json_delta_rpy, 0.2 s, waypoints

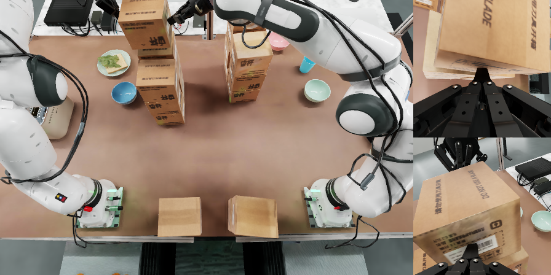R 548 146 495, 12 80 -59, 94 -28 -20, 0. L 563 323 489, -35 -57 -74, -88 -7 47, 1. Camera -96 15 1025, 36 1 -93, 0 -100 -1

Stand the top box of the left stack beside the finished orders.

{"right": {"position": {"x": -47.4, "y": 5.3, "z": 13.5}, "rotation": {"roll": 2.4, "pitch": 0.8, "yaw": -0.1}}, "left": {"position": {"x": -54.8, "y": -19.9, "z": 22.5}, "rotation": {"roll": -2.0, "pitch": 1.1, "yaw": -0.5}, "grip": 0.00}}
